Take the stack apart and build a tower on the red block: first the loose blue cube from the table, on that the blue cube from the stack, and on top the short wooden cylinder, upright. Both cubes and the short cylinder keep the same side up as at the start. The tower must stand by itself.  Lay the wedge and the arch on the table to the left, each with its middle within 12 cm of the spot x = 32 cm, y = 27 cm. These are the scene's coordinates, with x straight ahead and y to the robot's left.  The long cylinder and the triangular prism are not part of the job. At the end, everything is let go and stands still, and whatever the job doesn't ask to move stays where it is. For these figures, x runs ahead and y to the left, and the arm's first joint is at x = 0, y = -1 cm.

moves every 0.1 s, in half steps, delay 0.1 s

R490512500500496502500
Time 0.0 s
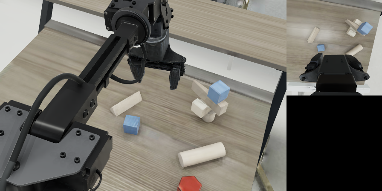C551 R505612353510599504405508531056

R484520501503496505500
R467550502501492508500
R457574501498488510500
R453588500496488511500
R455594500496490511500
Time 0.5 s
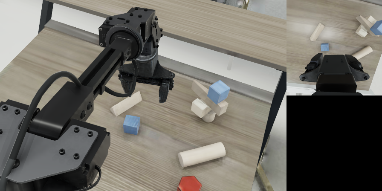C551 R499624352505600503403504525056

R472580499495494507500
R484564497493498505500
R494534499
R498512502
hold
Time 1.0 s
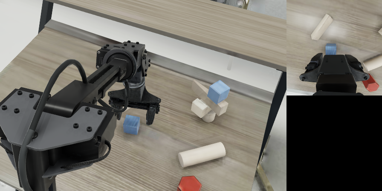C551 R494639352501600498402501519056

hold
hold
hold
hold
hold
hold
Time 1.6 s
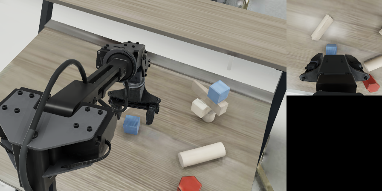C551 R494639352500600499402500520056

R499510506503502496500
R494520509505502497500
R493538505
R494552501
R497548495494502499500
R497534495494502499500
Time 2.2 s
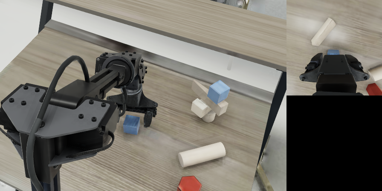C551 R493646354501600503402501519056

R498518498
R501508496
hold
hold
hold
R502500498498500500460
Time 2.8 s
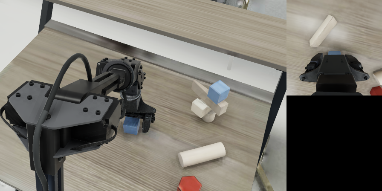C551 R492650354501600501402500520056

R500502498498500500460
R500502498500500500460
R500498500500500500472
R500500500500500500472
R500498500500500500472
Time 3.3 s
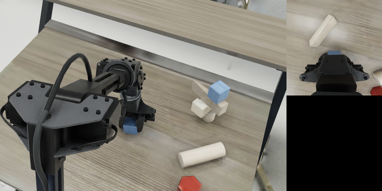C551 R492650354501600501402500520029

R502476502502500500490
R503450507504500499490
R504434501
R508422499504502501490
R516436478502508500490
R527452462502512500490
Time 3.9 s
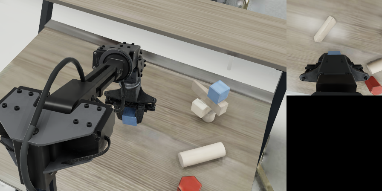C551 R492639353501600500402500520029

R546462435502518502490
R566468414502526502490
R578472404502530500490
R578474402502530498490
R578482404502530498490
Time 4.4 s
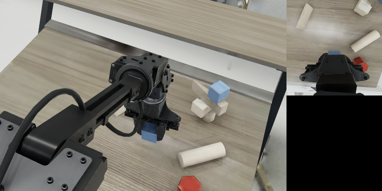C551 R504632336501600501407501536029

R577488408504530499490
R562502424504526499490
R549512438502522500490
R529526462500512502490
R514538480498508502490
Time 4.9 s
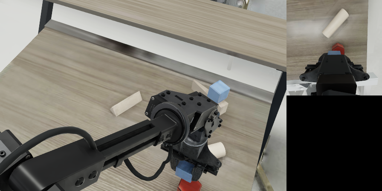C551 R518632319502600501415501552029

R506524491
R503512494
R504500499
R505500497
R504500499
R503500496
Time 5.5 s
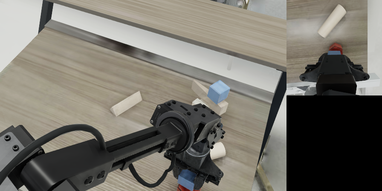C551 R518636317501600500415501553029

hold
hold
hold
hold
R502508498
R502518498
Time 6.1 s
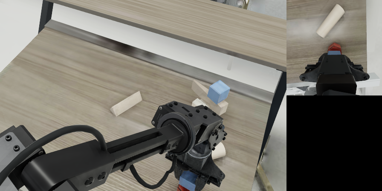C551 R519636317501600500416501554029

R500518498
R498514498
R498508498
hold
hold
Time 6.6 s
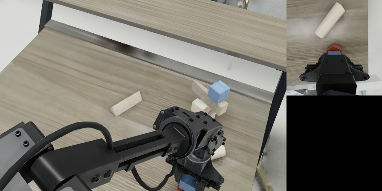C551 R519639317501600500416501554029

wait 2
R500500500498500500528
R500500500498500500528
R500500500500500500522
R500500502500502500505
hold
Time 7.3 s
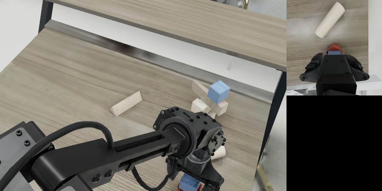C551 R519640317501600500416501554055

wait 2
R499474506502500498500
R499450508505500497500
R504438521502504498500
R510434536502508498500
R521444567502514498500
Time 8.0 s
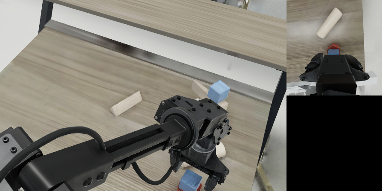C551 R521632318501600500417501556055

R527450592502516500500
R530462607500516502500
R533472613498518502500
R531482613497520504500
R529490613499518504500
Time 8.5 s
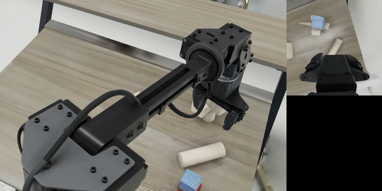C551 R530618341504600503430501571055

R522506593497514504500
R516514574497512504500
R506538546495506503500
R500558524495502505500
R494538511
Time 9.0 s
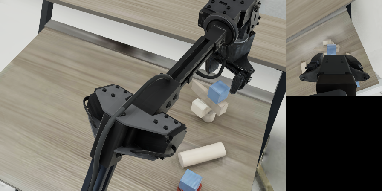C551 R536620359503600502438500579055

R495514507
R493502505
R493500505
R493500505
R493502505
R495500505
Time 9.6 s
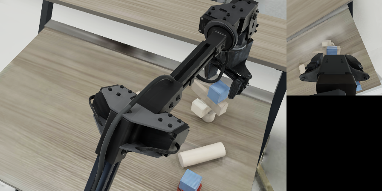C551 R536623359501600500439501579055

R495498503
hold
hold
hold
R502514502
R501526504
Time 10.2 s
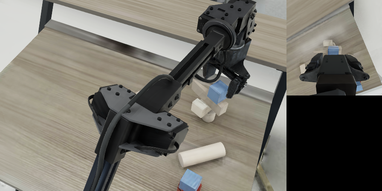C551 R536623360501600501439500579055

R500532502
R498540502
R500532500
R500524498
R500512500
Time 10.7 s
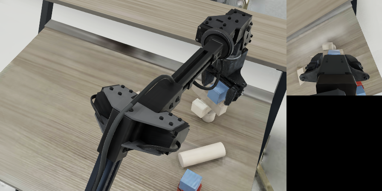C551 R536630360502600501439500579055

R500504498
hold
hold
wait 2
R500502500498500500460
R500500500498500498460
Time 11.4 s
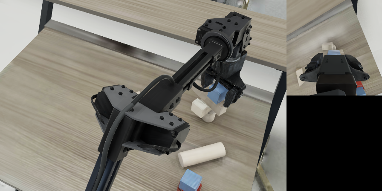C551 R536631360501600500439501579048

R500500500500500498460
R500500500500500500474
R500500500498500500474
R500500500498500500474
R500474498500498498490
R501446496502498498490
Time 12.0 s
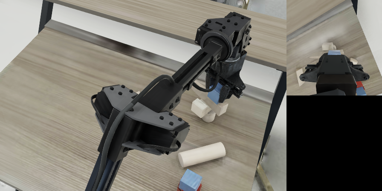C551 R536631360501600500439500579027

R496444479504494499490
R490454464505490497490
R480464429503484496490
R472472406503480496490
R469476389503480496490
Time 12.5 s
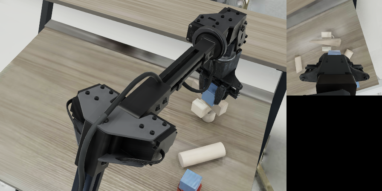C551 R530624352501600500431501573027

R470478381503480496490
R470486383503480496490
R469492387503480496490
R478502407503486496490
R486510427503492496490
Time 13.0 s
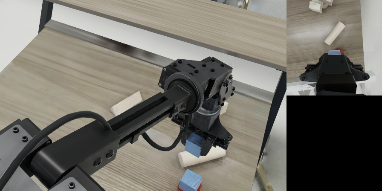C551 R520624325500600500417501556027

R495524457
R500538478498500500490
R502526488
R505506493
R507500495
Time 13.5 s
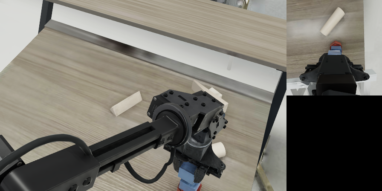C551 R518629317501600500416501554027

R507500495
R507500495
R505500495
R507498497
hold
hold
